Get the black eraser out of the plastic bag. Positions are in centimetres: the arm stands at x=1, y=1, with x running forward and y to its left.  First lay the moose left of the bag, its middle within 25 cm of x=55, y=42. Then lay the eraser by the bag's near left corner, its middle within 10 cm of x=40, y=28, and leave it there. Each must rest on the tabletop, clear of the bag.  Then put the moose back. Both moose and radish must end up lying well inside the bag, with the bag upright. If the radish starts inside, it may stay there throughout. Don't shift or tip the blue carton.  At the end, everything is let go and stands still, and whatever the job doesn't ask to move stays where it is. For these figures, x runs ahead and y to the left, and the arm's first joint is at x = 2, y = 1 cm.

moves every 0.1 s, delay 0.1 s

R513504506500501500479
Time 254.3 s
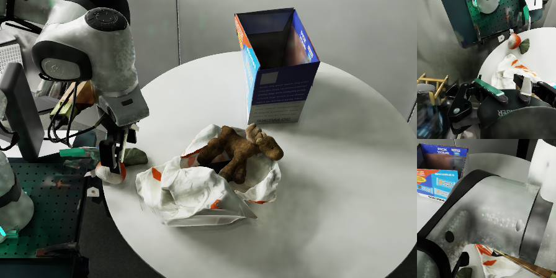C549 R454727432500600493528507596088e338645455

R526507513501501499479
R526507513501501499481
R535508517503503499492
R541509520504505498500
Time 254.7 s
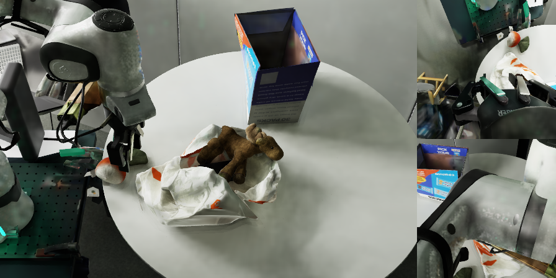C549 R459729434501600493528507596067e342643454

R547510522505507497500
R537507517504505498500
R538509518505506498500
R541509519506508498500
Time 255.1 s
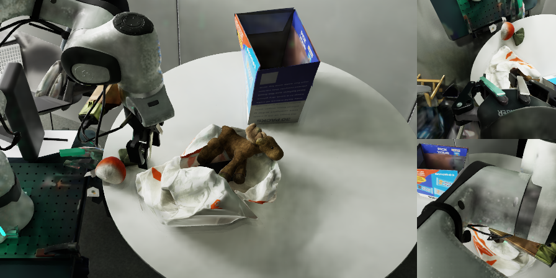C549 R468732438502600496532503595067e350641453

R546510522507509497500
R538508519506507498500
R539510519506507498500
R542510520507508497500
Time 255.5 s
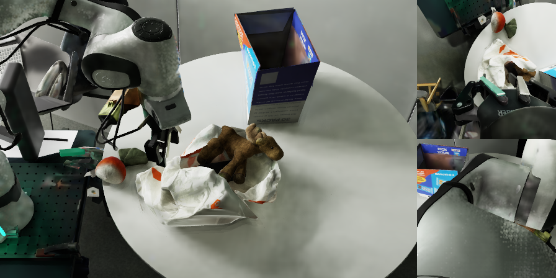C549 R477736443505600501538497592067e359640452

R547511523508510496500
R538509519506508497500
R539510519506508498500
R542510520507509498500
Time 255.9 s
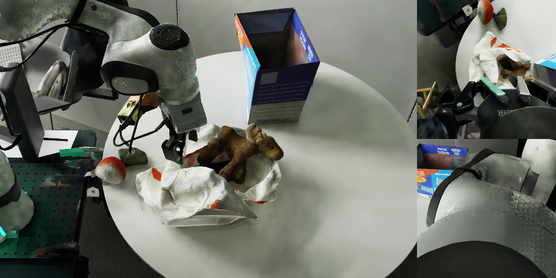C549 R488740448508599506544491589067e369639451

R547511523509510497500
R538509518507508498500
R540511518507508498500
R542511520508509498500
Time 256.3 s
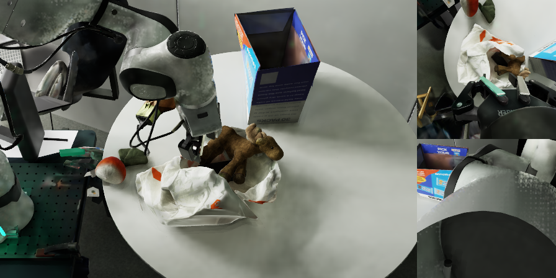C549 R498743452511599512551484585067e378640450

R547512523509510497500
R538509519507508498500
R540511519507508498500
R543511520508509498500
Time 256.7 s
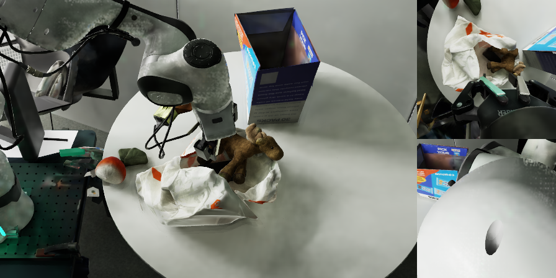C549 R508747457514597518556477580067e387642449

R547512522509510498500
R539510518507508498500
R540512519508508498500
R542513520509509498500
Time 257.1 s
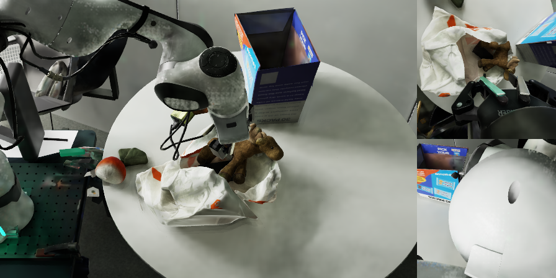C549 R519751462518596524562471573067e397646449

R544513521509509498500
R539511518507508499500
R535512517506507499500
R531511515506506499500
